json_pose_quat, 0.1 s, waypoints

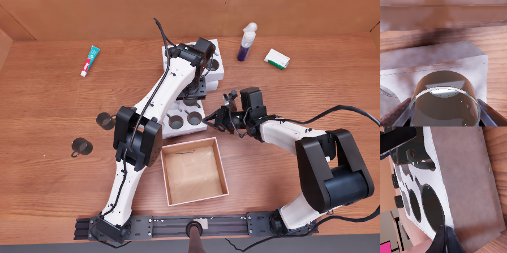R 341 -34 67, 20 83 -52, -10 -51 -85, 0. L 426 22 80, 5 -1 -100, 3 -100 1, 50. Camera 64 30 795, 33 -1 -94, -2 -100 0
{"right": {"position": [0.341, -0.034, 0.067], "rotation": [0.485, -0.867, 0.093, -0.064], "gripper": 0.000}, "left": {"position": [0.426, 0.022, 0.080], "rotation": [0.003, 1.000, 0.014, 0.025], "gripper": 0.050}}

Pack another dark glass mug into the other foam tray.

{"right": {"position": [0.335, -0.035, 0.057], "rotation": [0.471, -0.874, 0.106, -0.054]}, "left": {"position": [0.424, 0.020, 0.078], "rotation": [0.001, 1.000, 0.013, 0.024], "gripper": 0.038}}
